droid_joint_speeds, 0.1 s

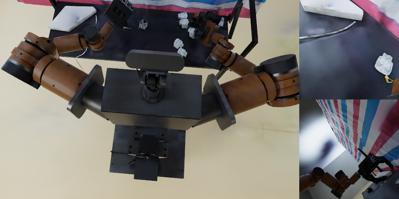R joints 117 -86 48 100 -12 -83 -11, 515 -194 208, 32 87 38, -14 -35 93, 17, tips -96 -82 141, -83 -96 141, -59 -112 139, -37 -90 43, -19 -109 36. L joints -96 -73 138 -110 -107 -50 126, 568 225 94, 31 22 -93, 94 11 34, 61, tips -95 72 151, -111 134 153, -87 154 151, -36 90 43, -19 109 34. Camera -296 -2 1281, 27 1 -96, 8 -100 1

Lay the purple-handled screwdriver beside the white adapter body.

[-0.01, 0.00, 0.06, 0.00, 0.04, 0.03, -0.08, 0.89, 0.000, 0.000, 0.000, 0.000, 0.000, 0.000, 0.000, 0.000, 0.000, 0.000, 0.000, 0.000, 0.000, 0.000, 0.000, 0.00, 0.00, 0.00, 0.00, 0.00, 0.00, 0.00, 0.60, 0.000, 0.000, 0.000, 0.000, 0.000, 0.000, 0.000, 0.000, 0.000, 0.000, 0.000, 0.000, 0.000, 0.000, 0.000]
